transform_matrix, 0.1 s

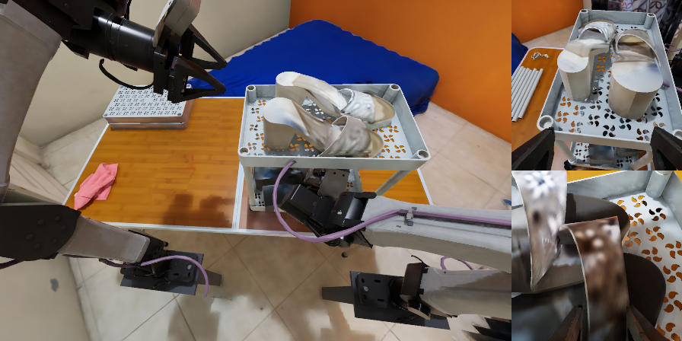R 222 -121 93, 72 -14 -67, -21 -98 -2, 28. L 270 119 413, 14 -88 -45, -99 -16 1, 64. Camera -28 11 620, 50 10 -86, 11 -99 -5
right matrix: 0.657 -0.207 0.725 0.222 -0.154 -0.978 -0.139 -0.121 0.738 -0.020 -0.675 0.093; gripper: 0.028
left matrix: 0.080 -0.987 0.138 0.270 -0.446 -0.159 -0.881 0.119 0.892 0.009 -0.453 0.413; gripper: 0.064

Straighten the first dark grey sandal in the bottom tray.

right gripper: 0.018
left matrix: 0.087 -0.981 0.171 0.266 -0.420 -0.192 -0.887 0.128 0.903 0.006 -0.429 0.426; gripper: 0.065
